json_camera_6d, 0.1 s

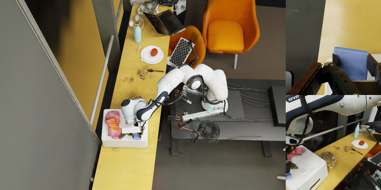R -45 318 1906, 21 79 58, -97 10 21, 49. Camera 2082, -1 -45 -89
{"arm": {"position": [-0.045, 0.318, 1.906], "rotation": [-0.110, 0.611, -0.784, -0.973, 0.097, 0.212], "gripper": 0.049}}

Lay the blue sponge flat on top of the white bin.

{"arm": {"position": [-0.037, 0.242, 1.951], "rotation": [-0.269, 0.765, -0.586, -0.959, -0.155, 0.238], "gripper": 0.009}}
